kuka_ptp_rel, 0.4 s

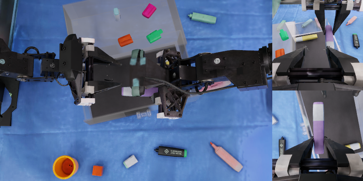R joints 0 9 21 -1 37 2, -10 -19 126, 1 43 -90, 100 0 2, 22. L joints 4 -11 58 1 -23 1, 24 71 159, 6 -90 -43, -100 -5 -4, 43. Camera -166 1 782, 23 3 -97, 1 -100 -3

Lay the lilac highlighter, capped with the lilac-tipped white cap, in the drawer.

R: PTP_REL {A1 0.00, A2 0.00, A3 0.00, A4 0.07, A5 -0.01, A6 -0.03}
R: GRIP(0.0)
L: PTP_REL {A1 5.79, A2 -1.17, A3 -12.20, A4 -2.58, A5 28.67, A6 6.27}
L: GRIP(44.0)
